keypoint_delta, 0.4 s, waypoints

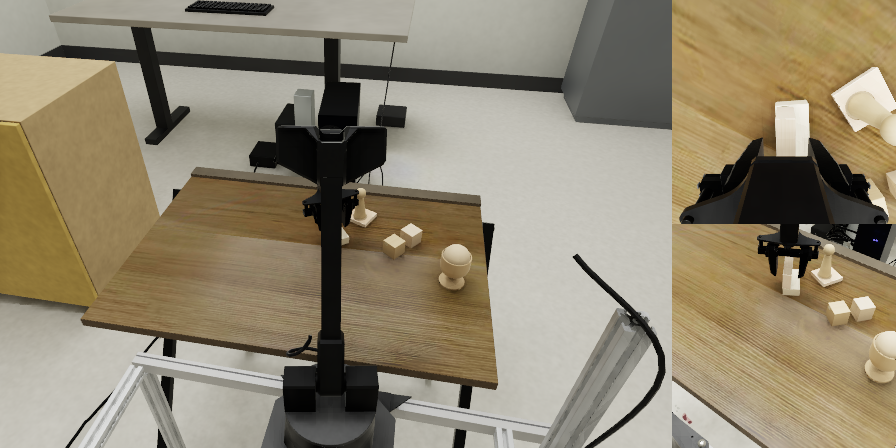R -7 518 664, 0 100 1, 94 0 34, 35. Camera 562, 0 62 78, 100 0 0

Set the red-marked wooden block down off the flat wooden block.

R500508498527500510473500490
